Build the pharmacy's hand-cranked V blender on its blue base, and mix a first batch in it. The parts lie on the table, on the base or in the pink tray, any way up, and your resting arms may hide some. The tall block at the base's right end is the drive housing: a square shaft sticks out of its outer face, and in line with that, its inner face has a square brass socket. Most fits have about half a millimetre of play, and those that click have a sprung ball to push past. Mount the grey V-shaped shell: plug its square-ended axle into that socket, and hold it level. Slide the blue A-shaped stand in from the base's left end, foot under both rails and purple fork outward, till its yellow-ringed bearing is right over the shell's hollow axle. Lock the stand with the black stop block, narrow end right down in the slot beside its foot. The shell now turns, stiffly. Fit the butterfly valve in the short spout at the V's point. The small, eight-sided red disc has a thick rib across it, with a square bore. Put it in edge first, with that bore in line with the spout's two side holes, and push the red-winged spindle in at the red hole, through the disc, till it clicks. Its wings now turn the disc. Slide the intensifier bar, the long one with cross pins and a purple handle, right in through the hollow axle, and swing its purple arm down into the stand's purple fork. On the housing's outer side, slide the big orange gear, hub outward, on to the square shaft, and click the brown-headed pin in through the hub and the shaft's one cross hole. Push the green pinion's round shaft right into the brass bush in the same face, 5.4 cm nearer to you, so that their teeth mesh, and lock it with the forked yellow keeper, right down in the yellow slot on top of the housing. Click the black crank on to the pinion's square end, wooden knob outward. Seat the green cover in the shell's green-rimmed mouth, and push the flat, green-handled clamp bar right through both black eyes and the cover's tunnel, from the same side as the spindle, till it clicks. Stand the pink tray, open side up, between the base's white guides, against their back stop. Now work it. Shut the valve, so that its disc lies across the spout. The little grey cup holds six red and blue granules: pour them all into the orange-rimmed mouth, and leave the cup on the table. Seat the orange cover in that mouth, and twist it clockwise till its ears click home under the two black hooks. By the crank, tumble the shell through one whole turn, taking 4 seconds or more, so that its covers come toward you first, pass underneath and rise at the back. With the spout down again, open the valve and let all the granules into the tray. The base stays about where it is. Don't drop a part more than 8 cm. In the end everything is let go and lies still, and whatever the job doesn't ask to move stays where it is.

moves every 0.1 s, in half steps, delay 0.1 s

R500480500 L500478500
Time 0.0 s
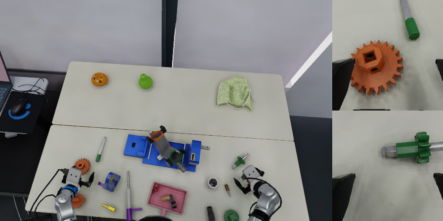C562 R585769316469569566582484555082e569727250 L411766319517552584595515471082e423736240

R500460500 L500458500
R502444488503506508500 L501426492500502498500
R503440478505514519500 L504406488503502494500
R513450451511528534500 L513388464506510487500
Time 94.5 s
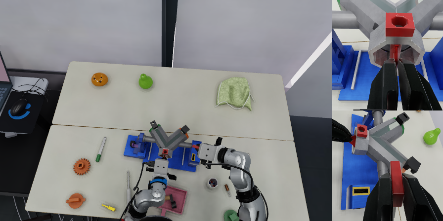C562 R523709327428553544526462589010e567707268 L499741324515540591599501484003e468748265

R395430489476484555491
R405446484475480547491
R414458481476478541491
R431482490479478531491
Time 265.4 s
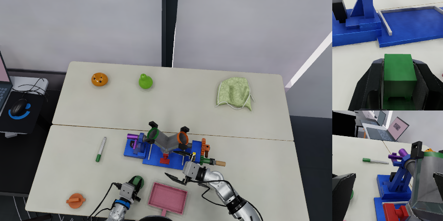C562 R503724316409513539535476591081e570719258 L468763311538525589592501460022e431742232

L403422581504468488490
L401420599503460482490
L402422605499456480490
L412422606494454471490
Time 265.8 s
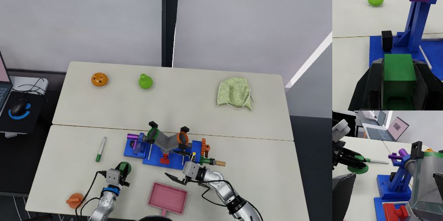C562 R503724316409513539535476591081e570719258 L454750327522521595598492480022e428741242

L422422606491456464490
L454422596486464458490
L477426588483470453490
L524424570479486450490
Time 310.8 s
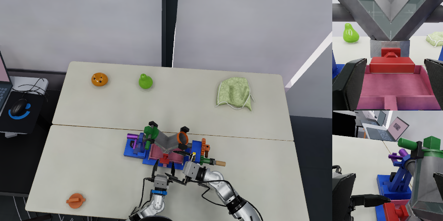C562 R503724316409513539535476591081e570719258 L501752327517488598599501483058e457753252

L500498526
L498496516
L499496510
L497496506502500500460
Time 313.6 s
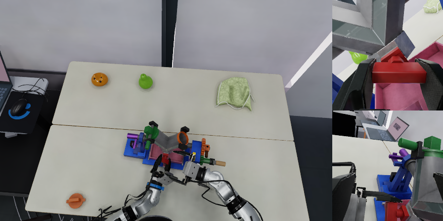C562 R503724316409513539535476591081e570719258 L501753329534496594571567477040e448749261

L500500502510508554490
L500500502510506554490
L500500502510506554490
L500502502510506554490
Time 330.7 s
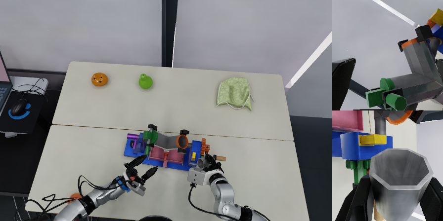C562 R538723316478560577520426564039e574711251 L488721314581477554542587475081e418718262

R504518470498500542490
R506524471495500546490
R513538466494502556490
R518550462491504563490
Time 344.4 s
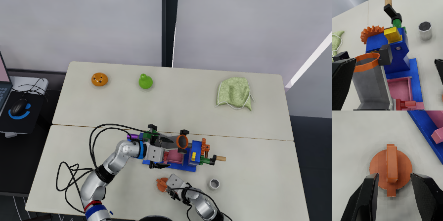C562 R503766302441570540556500583033e554741253 L507717322592540508489543410081e438715286

R498506500e507494505 L516484518511494463500
R495504495 L511496510510498475500
R493502495 L506494503510500487500
R495502495 L506488501507502493500
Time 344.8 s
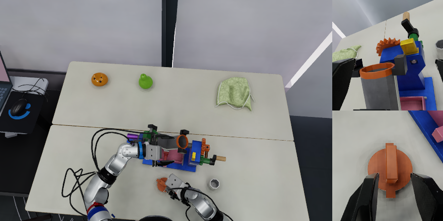C562 R503766302442570540556499583033e555741254 L509719324596524511499546411081e439721284

R498502498 L504482499507502495500
L504482499507502497500
L505482497507502497500
L505484497507502497500
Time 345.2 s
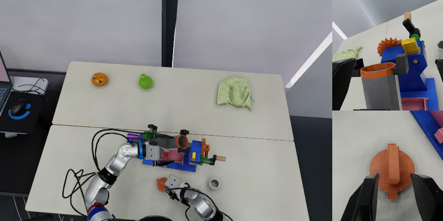C562 R503766302441570540556500583033e555741254 L509719325596524512500546411081e439721284

L505484497
L502488498
L502494498
hold
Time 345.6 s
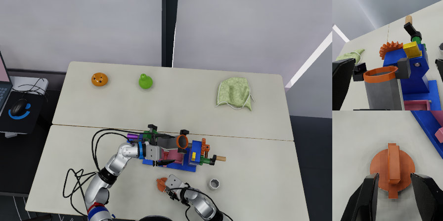C562 R503767302441571539556500583033e555741254 L510717324597522512499548412081e439721284

hold
hold
hold
R489514508
R479528517
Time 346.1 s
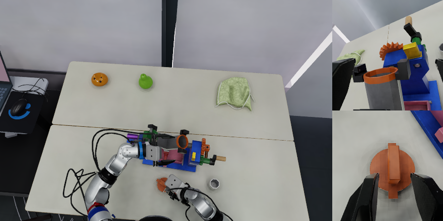C562 R502767302441571539555500583033e554741254 L510717324597522512499549413081e439721284

R475534521
R479532521
R484522516
R486516514
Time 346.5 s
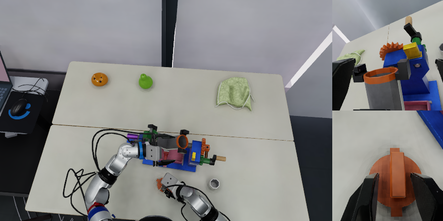C562 R498773305441571538555501583033e552742255 L510717324597522512499549413081e439721284

R493508509504500499467
R497504506504500499467
R499500504502500498481
R502500502502502498488
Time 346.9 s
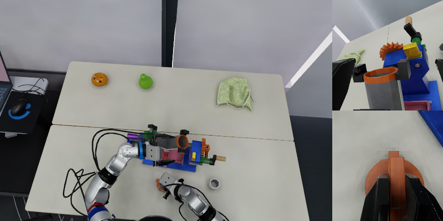C562 R497774305441570539555500584013e551743256 L510717324597522512499549413081e439721284

R502500502502502500488
R502500502502502500488
hold
hold
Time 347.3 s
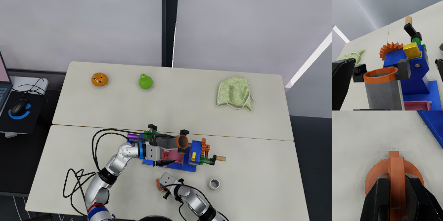C562 R497773306441570540555500583013e551743255 L510717324597522512499549413081e439721284

hold
hold
R502480500
R504458501498500500490
R529438492485496508490
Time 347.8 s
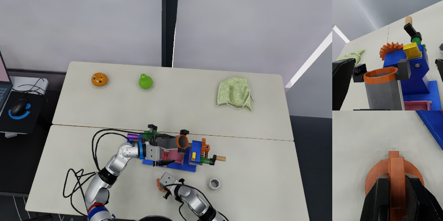C562 R498772306443571541557499582013e552742256 L510717324597522512499549413081e439721284

R551432483471494518490
R582420480466494527490
R589402483470494538490
R592384493483498546490
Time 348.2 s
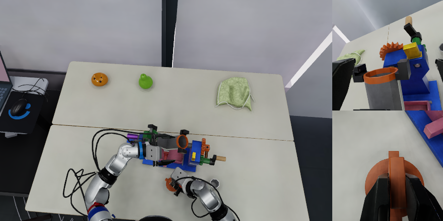C562 R512760303434570527554519582013e560735256 L510717324597522512499549413081e439721284

R589372503494502554490
R585364514510506560490
R586358523517510561490
R582354534527514563490
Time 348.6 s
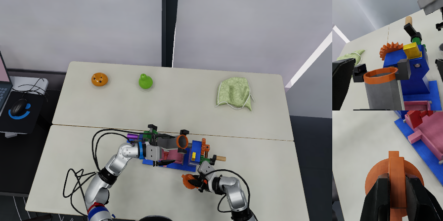C562 R527740305417547529549536580013e568727252 L510717324597522512499549413081e439721284

R581352542533516563490
R564358562539522564490
R549362578541526563490
R507410592532528543490
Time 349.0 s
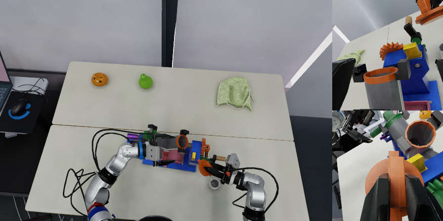C562 R537717315412508546546537581013e568727255 L510717324597522512499549413081e439721284

R475454600519530523490
R447500585504524501490
R441524572494522485490
R444536553491516478490
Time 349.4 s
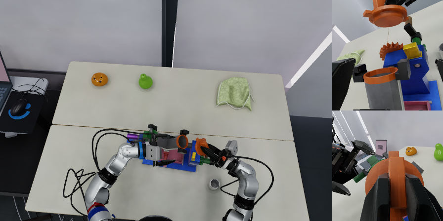C562 R530716332421502561558536573013e560730264 L510717324597522512499549413081e439721284

R446534541491512480490
R457526530492508483490
R464518523494506485490e490494517
R478506513497502492490
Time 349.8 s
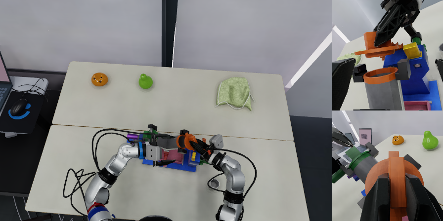C562 R524722337426513566566534567013e557731267 L510717324597522512499549413081e439721284

R486496502
R492484499
R494482499
R494484499
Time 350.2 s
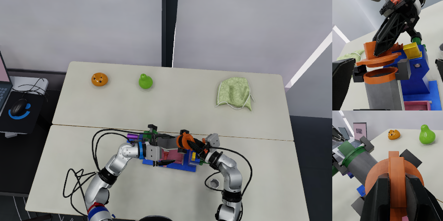C562 R523723338426516566567534566013e556730268 L510717324597522512499549413081e439721284

R494484499
R496488499
R498492500
hold
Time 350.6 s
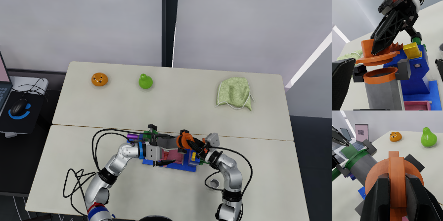C562 R522721338425514565565534568013e557730268 L510717324597522512499549413081e439721284

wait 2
R498500498
R498502498
R494506499
R492512501
R492512503
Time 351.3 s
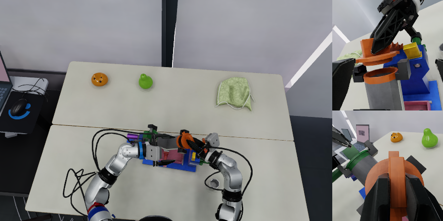C562 R521721338425514565565534568013e556730268 L510717324597522512499549413081e439721284

R493512503
R497512504
R497514504
R497514504
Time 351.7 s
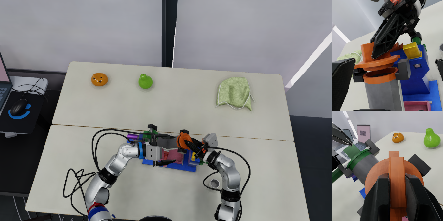C562 R520722338425513564564533569013e556731268 L510717324597522512499549413081e439721284

R495514503
R495514503
R495514503
R497514504
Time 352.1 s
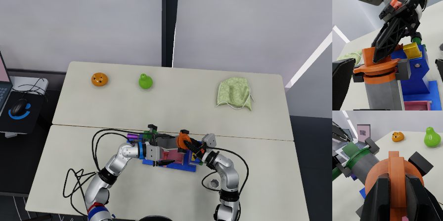C562 R519724338425513564564534569013e555732268 L510717324597522512499549413081e439721284

R495514503
R495516505
R495518503
R496520501
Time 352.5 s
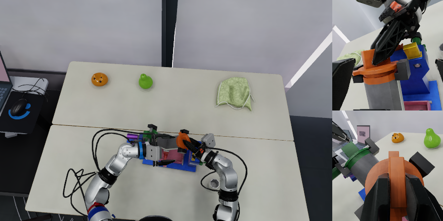C562 R518724339425512565565533569013e555732268 L510717324597522512499549413081e439721284

R496520499494500497490
R496522497492500497490
R496522497492500497490
R496522497492500497490
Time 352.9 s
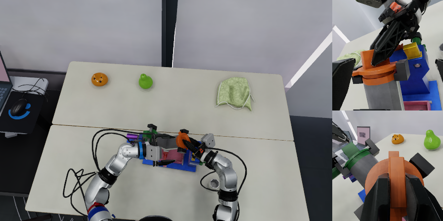C562 R518723339425511565565532569013e555732268 L510717324597522512499549413081e439721284

R496522497492500497490
R496522497492500497490
R496522497492500497490
R496522497492500497490
R496522497492500497490
R496522497492500497490
R504510499490500499490
R512498498488500498490
R512500498488502498490
R510498499494502501490
hold
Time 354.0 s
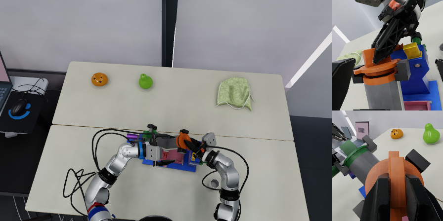C562 R520724338425516564565535567013e555731269 L510717324597522512499549413081e439721284

hold
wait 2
L491492493514498500500
L482482483528496502500
L469472479546490505500
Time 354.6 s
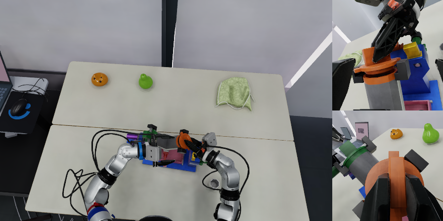C562 R520724339425516564565536567013e555731269 L508716323597522514500554416081e437721282

L460466480554486506500
L460468484551484507500
L464468487548484507500
L471472490538486505500
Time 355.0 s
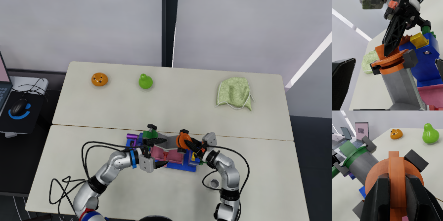C562 R520724338425516564565536567013e555731269 L501712321594520529504576435081e429720277

L475478492532488505500
L484486496518492503500
L492494501508496501500
L495498503
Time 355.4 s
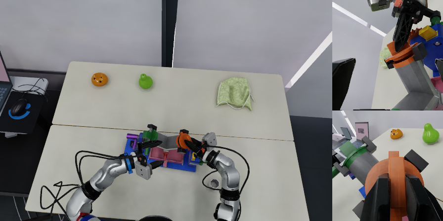C562 R520724338425516564565536567013e555731269 L499709319592517535505584445081e426719274

L495500505
L495500505
L495502505
L495502503
hold
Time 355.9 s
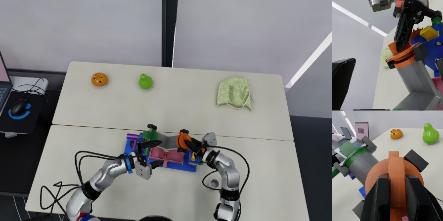C562 R520724338425516564565536567013e555731269 L498709320592517536505584445081e426719274

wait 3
R498500500502500500490
R496500499504500501490
R496502499
R496504499
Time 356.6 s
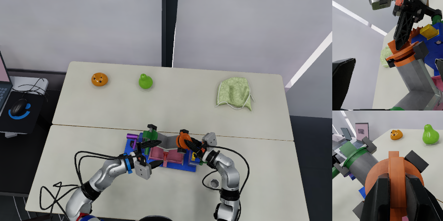C562 R520724338425515565565535567013e555731269 L498709320592517536505584445081e426719274

R496508501
R494510501
R492514503
R492516503
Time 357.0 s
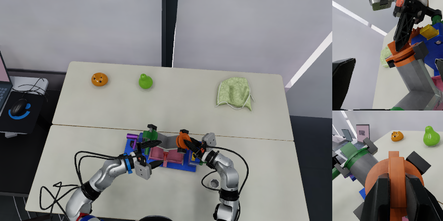C562 R519724339425514565565535568013e555731269 L498709320592517536505584445081e426719274

R493514503
R494514501
R494516499
R492518499494498497490
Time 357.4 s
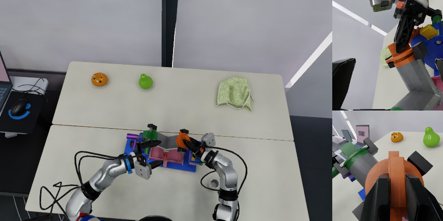C562 R519724339425513565565534568013e554732269 L498709320592517536505584445081e426719274

R492518497494498497490
R492518497494498497490
R492516497494498499490
R496508499
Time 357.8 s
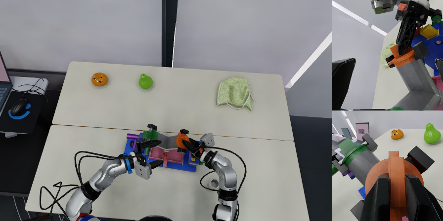C562 R518726339425515564565535568013e554732269 L498709320592517536505584445081e426719274

R496508499
R498508500
R498508500
R498508500
R498506500
R498506500
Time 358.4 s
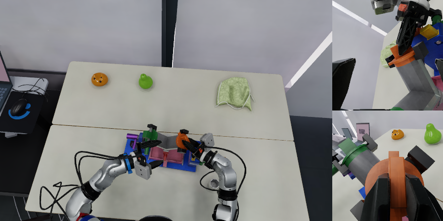C562 R518726339425514564565535568013e553733269 L498709320592517536505584445081e426719274

R500504500490512503490
R504500503481526507490
R504500503472534510490
R504502501468536512490
R504502501468536510490
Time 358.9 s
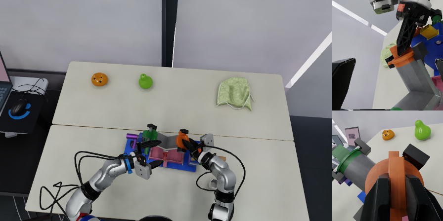C562 R518726340436520574573546550013e547735270 L498709320592517536505584445081e426719274

R506504499468536510490
R504504499470536510490
R506506499470536510490e436494521
R505504497471534508490
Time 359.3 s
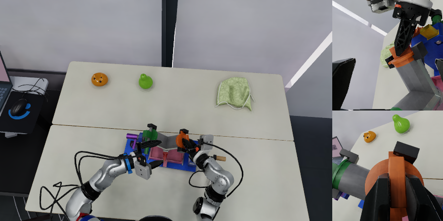C562 R519727340453531583578558522013e535735275 L498709320592517536505584445081e426719274

R501504494471532508490
R503504496470532510490
R503504496470532510490e473494502
R498502498481520505490e494502497
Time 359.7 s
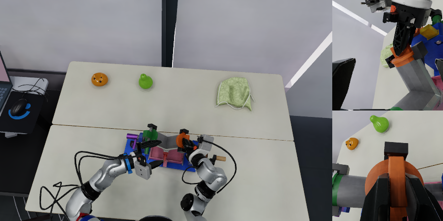C562 R520727339468544584576565495013e526733277 L498709320592517536505584445081e426719274

R494500497492508501490
R500500500500500500490
R500500500500500500490
hold
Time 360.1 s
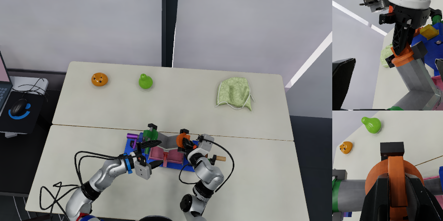C562 R520727339471546584575566491013e526733277 L498709320592517536505584445081e426719274

hold
hold
R500500500498500498516
R500500500498500498516
R507488505500500500513
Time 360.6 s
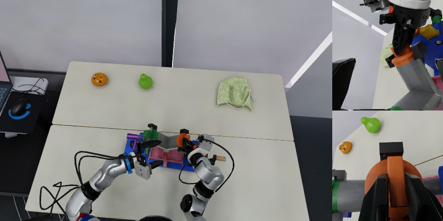C562 R521728339473548583575564488026e527733277 L498709320592517536505584445081e426719274

R511472510e539492508
R524460516e555482514
R528456518
R539468522498508512500
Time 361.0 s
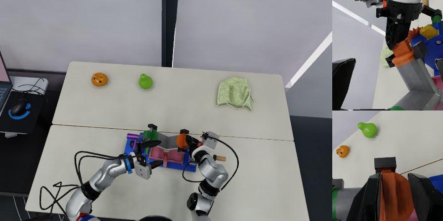C562 R526724341474548584576564488028e533731278 L498709320592517536505584445081e426719274

R557476524499522520500
R593488528503540525500
R625494532507552521500
R646494525516556512500
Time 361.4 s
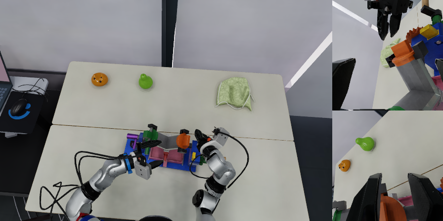C562 R539721346484545588565572475028e538729279 L498709320592517536505584445081e426719274

R655492518521558505500
R659478507529556492500
R658462499535552483500
R654448482539548467510
